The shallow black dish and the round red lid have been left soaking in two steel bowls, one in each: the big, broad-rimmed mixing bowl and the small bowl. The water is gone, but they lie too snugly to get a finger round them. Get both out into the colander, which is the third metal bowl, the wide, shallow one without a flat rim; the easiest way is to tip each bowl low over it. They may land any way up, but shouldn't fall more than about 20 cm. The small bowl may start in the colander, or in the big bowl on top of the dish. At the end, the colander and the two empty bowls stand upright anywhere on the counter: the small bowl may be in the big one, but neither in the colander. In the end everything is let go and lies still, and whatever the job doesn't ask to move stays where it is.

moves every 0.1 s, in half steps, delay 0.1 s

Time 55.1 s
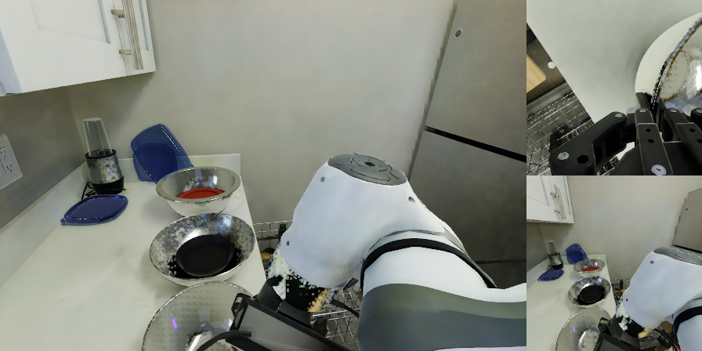C524 R498607315469595510408468522010e625503283

R492506488494494500491
R493506490
R495502491
R496500493
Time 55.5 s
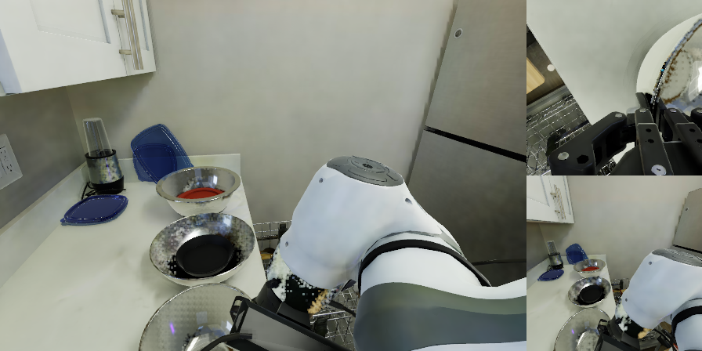C524 R497607314469595507407468520010e624502283

R497500494
hold
hold
hold
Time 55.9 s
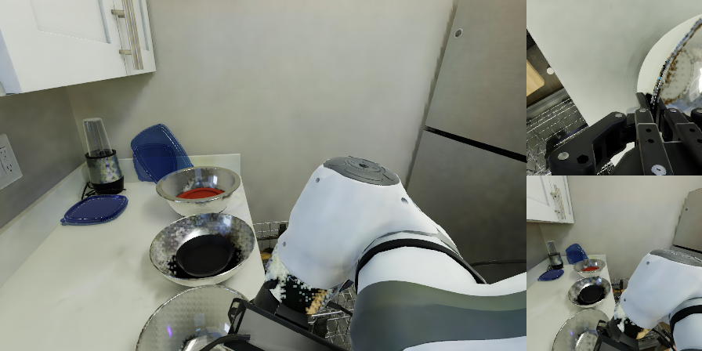C524 R497608314469595506407468520010e624502284

hold
hold
R503498500501502499523
R503500500501502499523
R508480500501502499523
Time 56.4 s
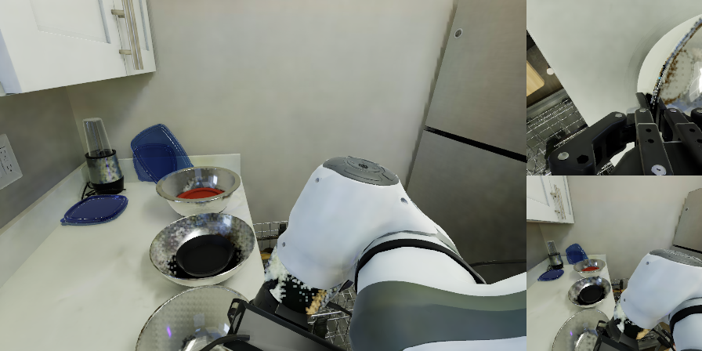C524 R497608313469595506407469519019e624502284

R513460502500502500514
R516420526501502504519
R518388549502502509514
R513368588504500513522
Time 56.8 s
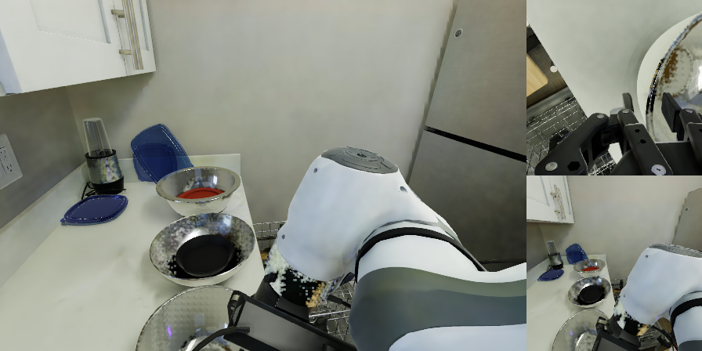C524 R498602316470595506407469520044e626503283

R509362616505500517513
R504370640505500517510
R501382654505500517500
R496398667506500516500
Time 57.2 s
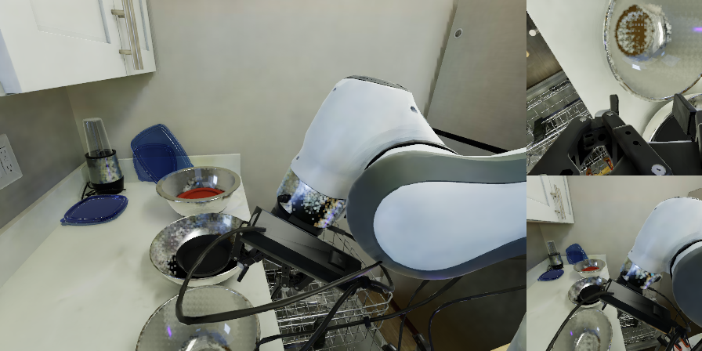C524 R497583335461592508411460520057e630503282

R492412674506500516500
R486430679505498514500
R480444685505498514500
R474464693505498514500
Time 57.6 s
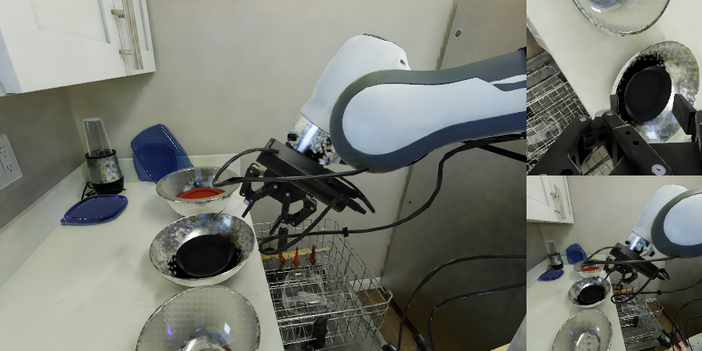C524 R497570360453588510415452520057e626501288

R469480700505498514500
R465500701505498514500
R463512702504498516500
R461528699504500516500
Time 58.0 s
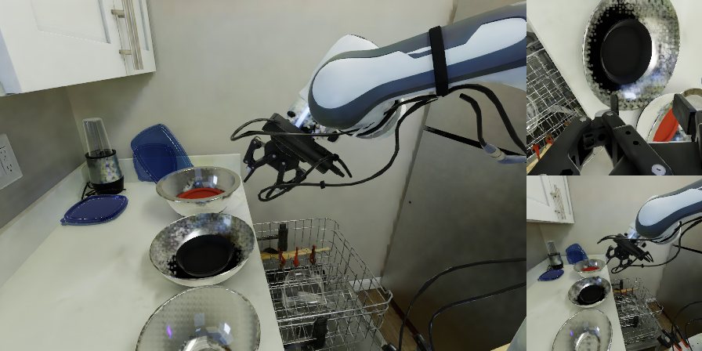C524 R495568389447584512418445518057e618498303

R461538699504500516500
R460552695504500516500
R461560694504500516500
R463564675505500514500
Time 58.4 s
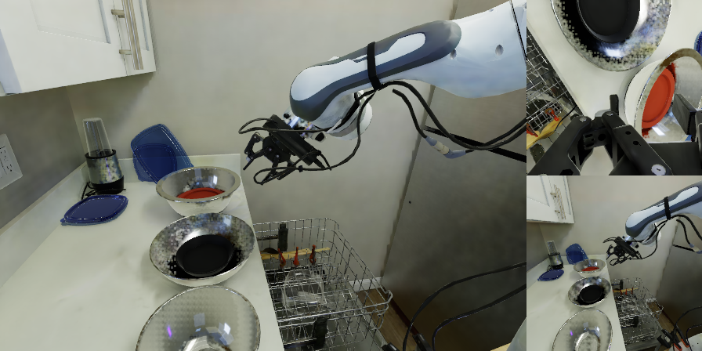C524 R492574416440579512423439518057e608498322

R465564660505500512500
R470550620505500509500
R474536592505500506500
R479518557504500504500
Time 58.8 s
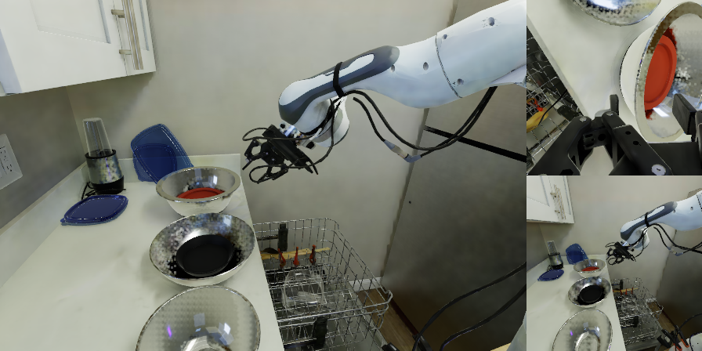C524 R489583435437576512426435517057e601502337

R487506533
R492500518
R497500511
R498502510
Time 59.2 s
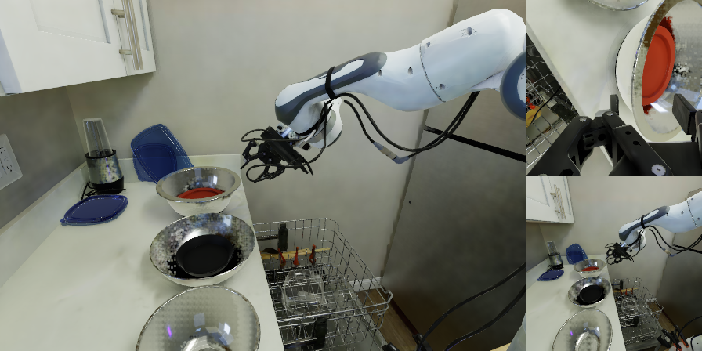C524 R487583438435575512426434517057e599504341

R500504508
R500504508
R500504508
R498504504
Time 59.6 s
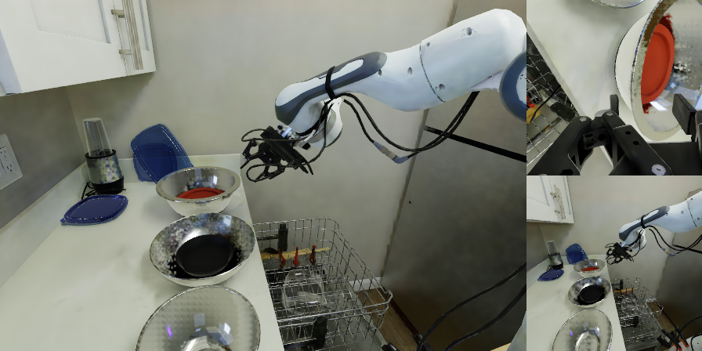C524 R488583439436575513426434516057e599504341

hold
hold
hold
hold
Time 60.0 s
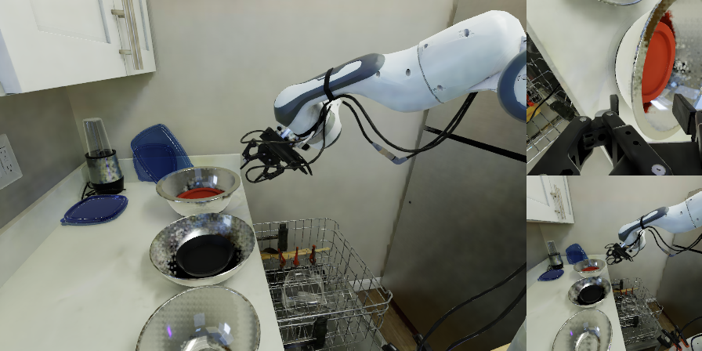C524 R487584439436575514426434516057e598504341

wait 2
R491512505
R481526509
R467546514
R454560518
R447564519
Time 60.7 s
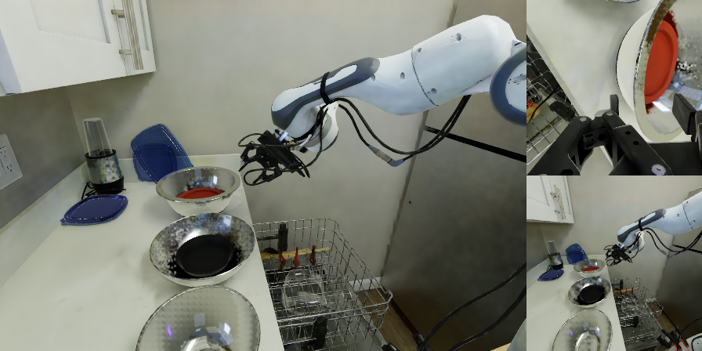C524 R484588440436576514426435516057e596506344

R443564517
R446556518
R447548516
R454538515
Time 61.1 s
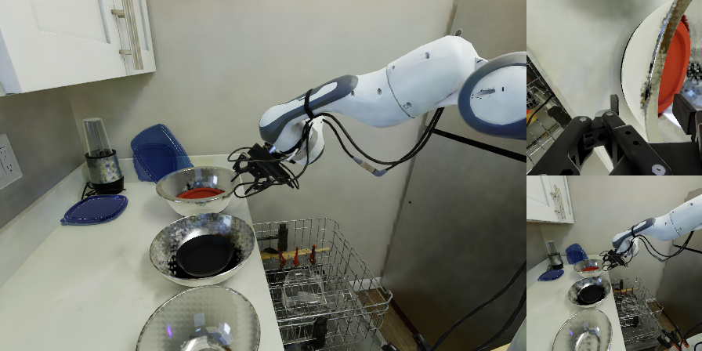C524 R477598442436576514426435517057e591511350

R460532513
R471520510
R481508506
R490500504
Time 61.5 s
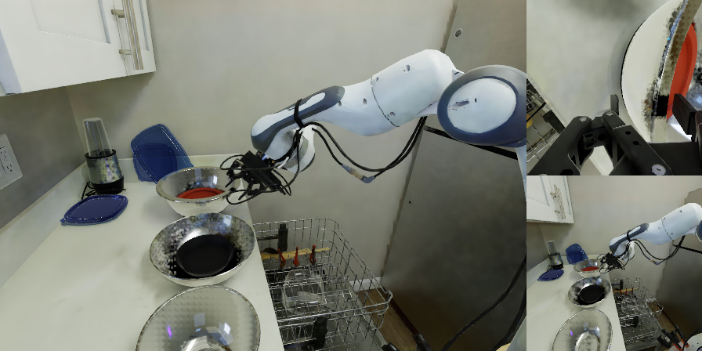C524 R473603443436576514426435517057e587514353

R494496503
R496496501
R497498500
R497500500501500499460
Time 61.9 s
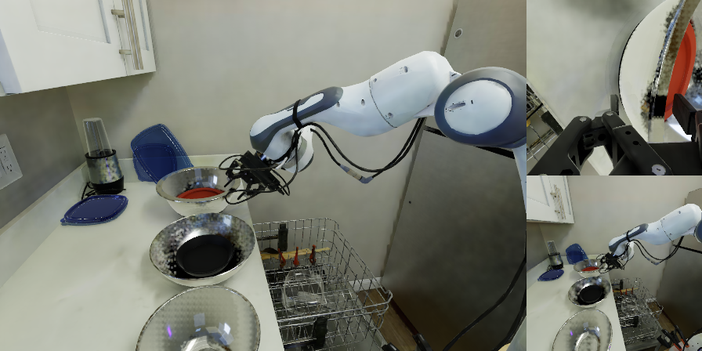C524 R472602444436575514427434517057e587515353

R500500500501500499460
R501502501500500500460
R501502501500502500460
R504502502500502500465
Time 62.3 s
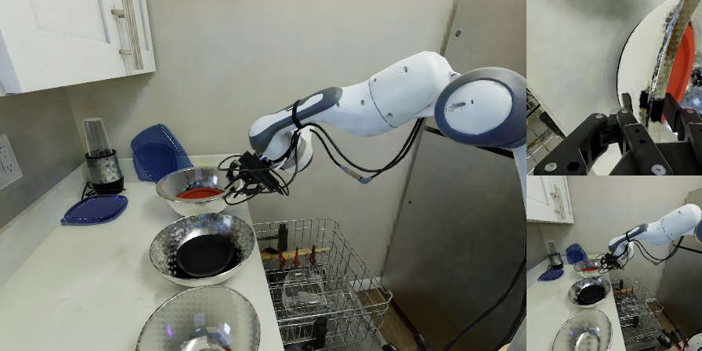C524 R472602444435575514427434516027e587515353

R503500500500500500474
R501498499500500500481
R501498499500500500481
R501498499500500500481
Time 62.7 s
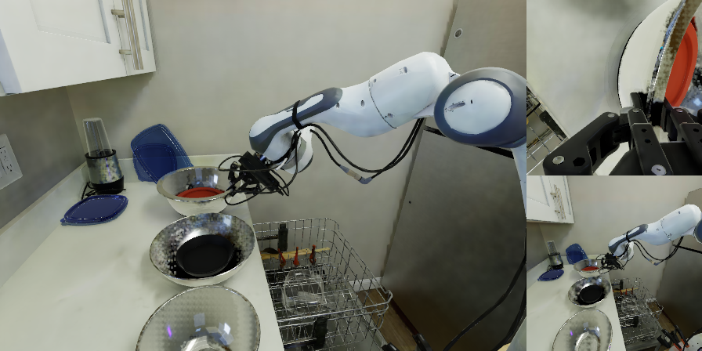C524 R472602444436575514427434516020e587515354

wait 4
R501488499
R501478499
R501454499
R501432499
R501422499
R502420496
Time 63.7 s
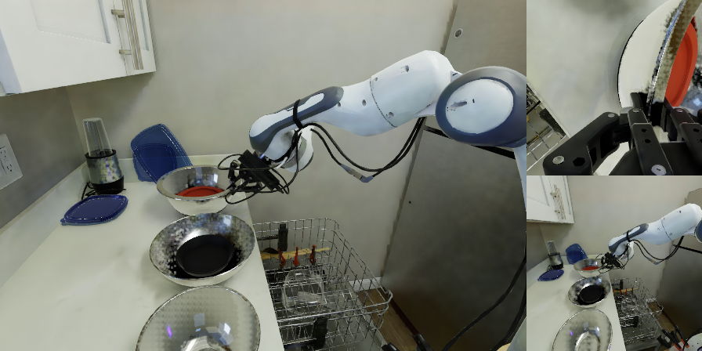C524 R472599444436575515426434515020e588514353

R502436496
R502454496
R500468497
R500476497
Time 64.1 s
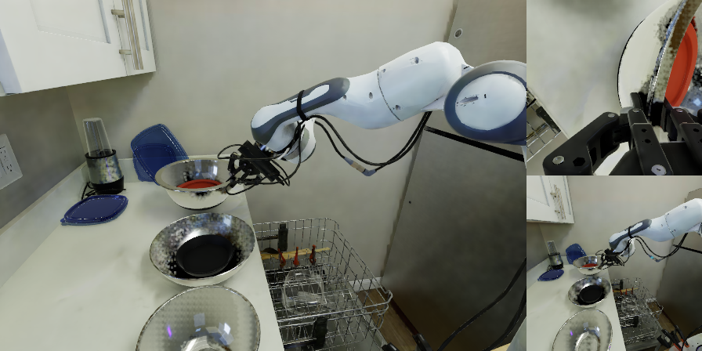C524 R472594444436575515426434515020e589513351

R500476497
R499476499
R499480499
R497488497
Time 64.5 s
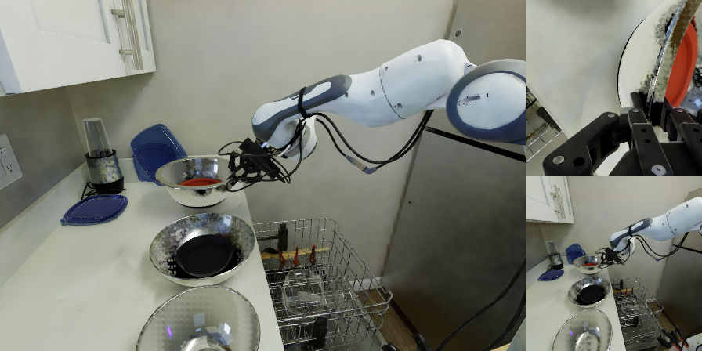C524 R473591444436575514427434516020e589512351

R497498497
R499504499
R500506500
R501506501
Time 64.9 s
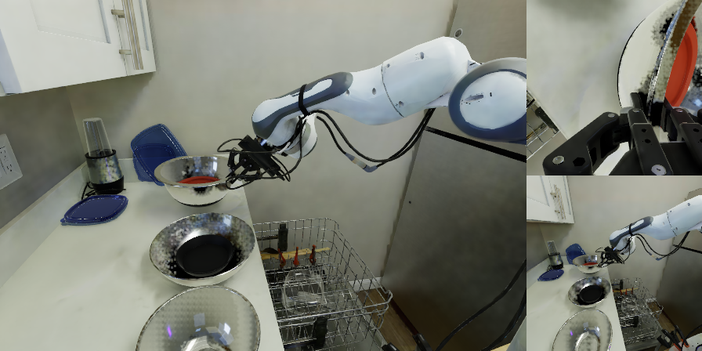C524 R472590443436575514427434516020e589512350

R501506501
R500506500
R500506500
R500504500
R500504500
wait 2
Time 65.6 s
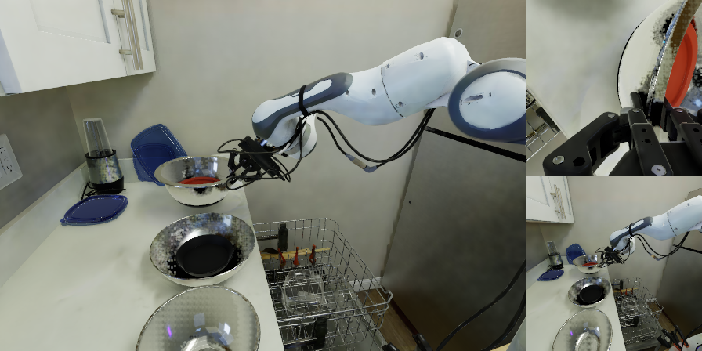C524 R473591444436575514426434516020e589512350

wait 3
R500484492
R499468482499502501490
R502442449496502501490
R508418417492504500490
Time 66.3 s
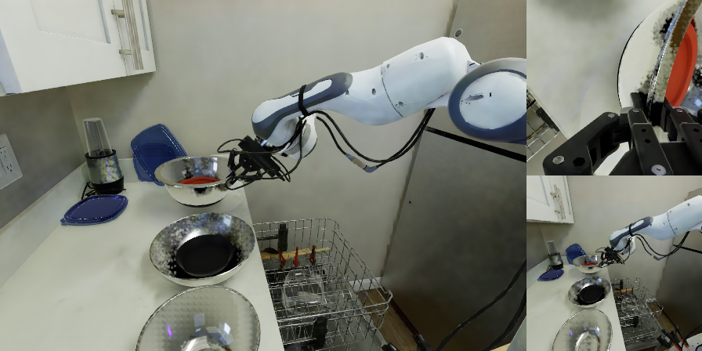C524 R472589443435575514427434517020e590510348

R515412372486504499490
R525414338482504498490
R534430316478506496490
R542446306475506496490
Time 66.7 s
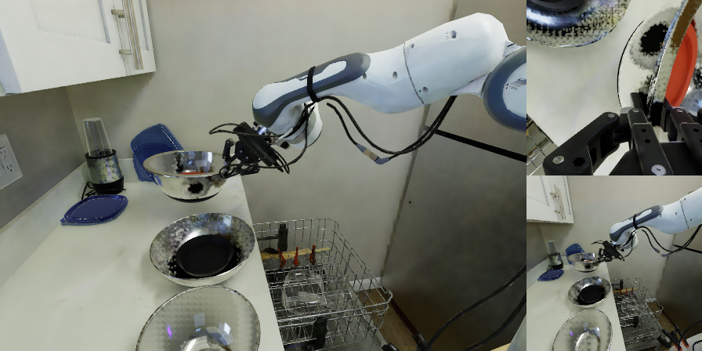C524 R470577424434575509428434523020e595505338

R545462304472508496490
R546470305470508497490
R545476306467508500490
R545476309465510500490
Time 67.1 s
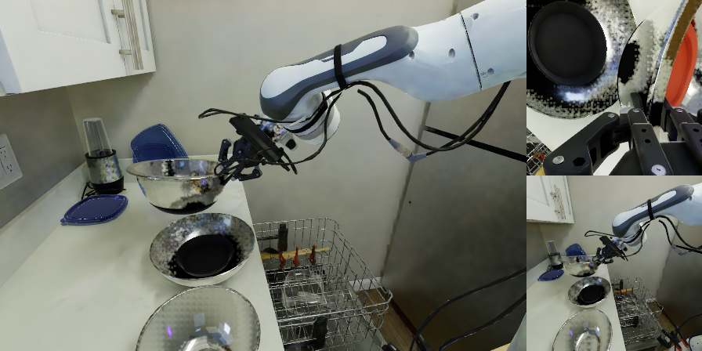C524 R473572396435576499428439534020e605499323

R545476309460510501490
R543474311457510501490
R544470315450508502490
R544468321442508502490
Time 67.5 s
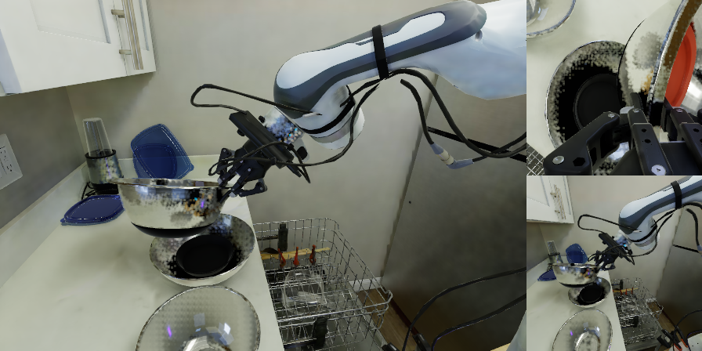C524 R476569368435574485430449549020e614497312

R541466350435508503490
R537466378430508504490
R534468425429506506490
R530470462428506507490
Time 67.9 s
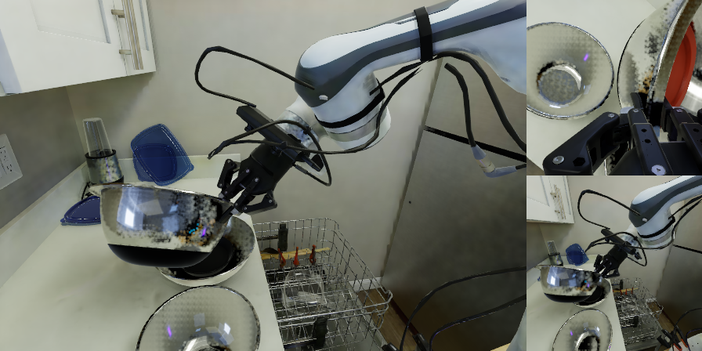C524 R481565347434565462431468565020e620497306

R525474501425504507490
R519478526423504508490
R511484550423502508490
R503488568425502510490
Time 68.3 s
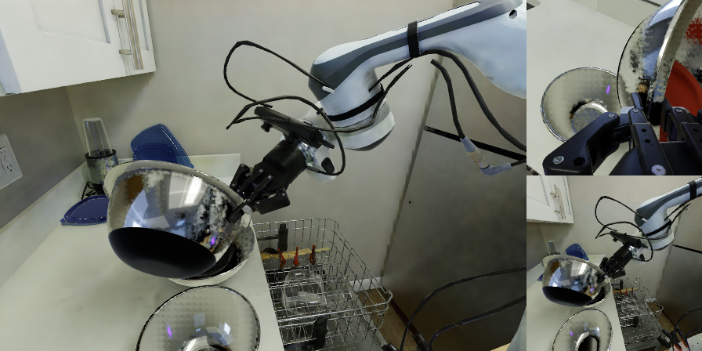C524 R486563348431545443434492574020e619497312

R497488582427500510490
R493486590430500510490
R492488592435498509490
R492490592436498507490
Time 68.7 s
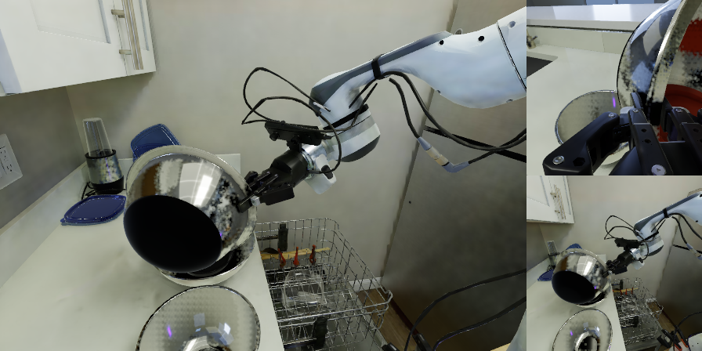C524 R488564359429521433435515574020e610498324

R494492587440498509490
R494494585443498509490
R494494568453496508490
R495492554463496507490
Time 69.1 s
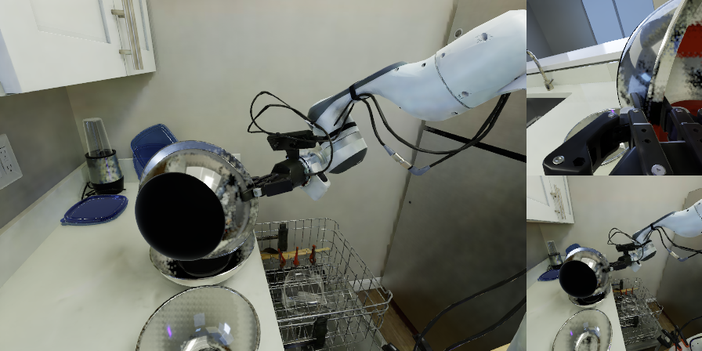C524 R488566370428500431434532568020e602502336

R493486534476496506490
R495482521484496504490
R497478511490498504490
R500476508493498504490
